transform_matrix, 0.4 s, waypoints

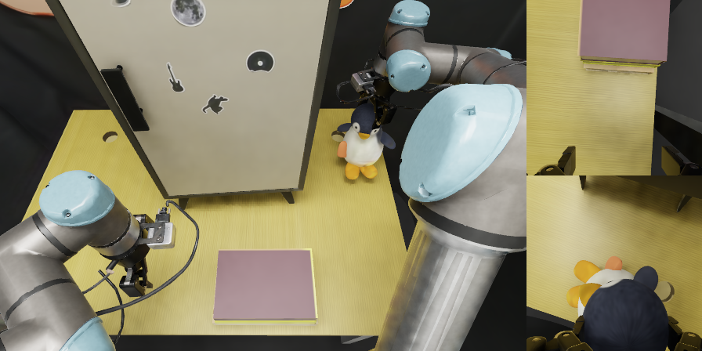R 709 -297 226, 0 1 -100, 95 33 0, 78. L 268 244 243, 0 0 -100, -100 -7 0, 88. Camera 79 -6 902, 53 2 -85, 1 -100 -1
right matrix: -0.326 0.945 -0.003 0.709 0.945 0.326 0.006 -0.297 0.007 -0.001 -1.000 0.226; gripper: 0.078
left matrix: 0.067 -0.998 0.000 0.268 -0.998 -0.067 -0.001 0.244 0.001 0.000 -1.000 0.243; gripper: 0.088

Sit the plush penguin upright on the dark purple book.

right matrix: -0.322 0.947 0.002 0.709 0.947 0.322 0.007 -0.297 0.006 0.005 -1.000 0.305; gripper: 0.038
left matrix: 0.067 -0.998 -0.004 0.268 -0.998 -0.067 0.001 0.244 -0.002 0.004 -1.000 0.243; gripper: 0.087
